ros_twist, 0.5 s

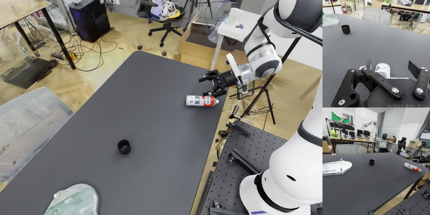R 374 -326 117, 77 53 -35, 58 -82 3, 87. Camera 247 281 722, 30 -53 -79, -87 -50 0

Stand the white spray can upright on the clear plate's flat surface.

twist: {linear: {x: -0.021, y: -0.010, z: 0.013}, angular: {x: -1.06, y: -0.18, z: 0.60}}
gripper: {position: 0.087}
